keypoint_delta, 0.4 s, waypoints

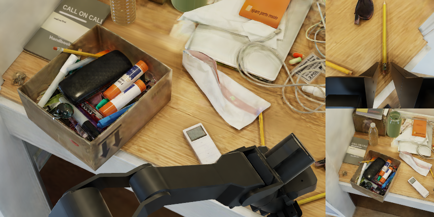R 230 918 404, 50 85 18, 32 1 -95, 21. Camera 932, 0 83 56, 100 0 0

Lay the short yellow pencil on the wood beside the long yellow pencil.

R484458503496499509498501500
